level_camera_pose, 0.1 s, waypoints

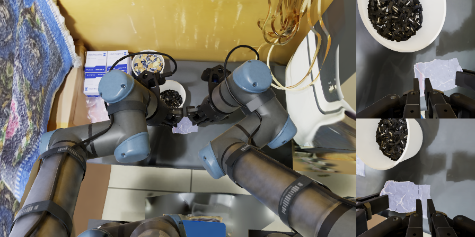R 36 913 299, -38 93 -3, 92 38 5, 8. L -36 914 293, 37 93 3, 93 -37 5, 8. Camera 1014, -2 95 32, 100 2 0
R509728325462593497592538505008 L491728323537593503593463505008

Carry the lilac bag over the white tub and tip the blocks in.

R510735323462593497592538505000 L492735321537593502593463505000
